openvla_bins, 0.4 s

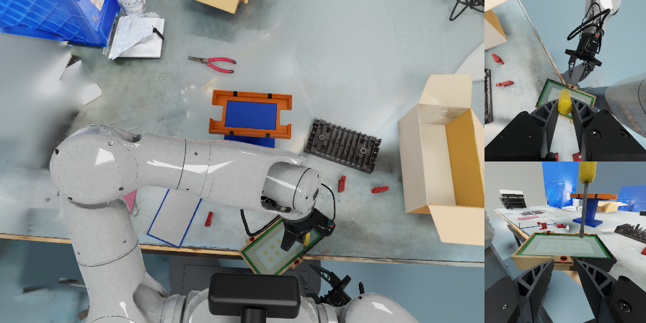R 185 316 927, -60 -59 54, 76 -62 18, 37. L 148 174 788, 26 53 81, -50 79 -35, 22. Camera 1038, 0 -31 -95

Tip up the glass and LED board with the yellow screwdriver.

147 93 96 175 149 67 101 130 94 130 143 199 200 0
